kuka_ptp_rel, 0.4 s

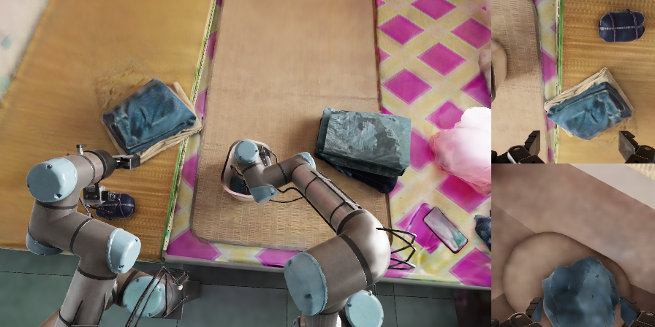R joints 117 -66 107 -131 -90 -80, 444 48 36, 0 0 -100, -96 -30 0, 87. L joints 72 -127 111 -102 -81 -16, 368 397 432, 49 1 -87, -2 100 0, 88. Camera 70 29 1253, 34 2 -94, 6 -100 0

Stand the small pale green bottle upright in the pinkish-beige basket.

R: PTP_REL {A1 -0.03, A2 -4.70, A3 -4.89, A4 9.59, A5 0.00, A6 -0.03}
R: GRIP(87.6)
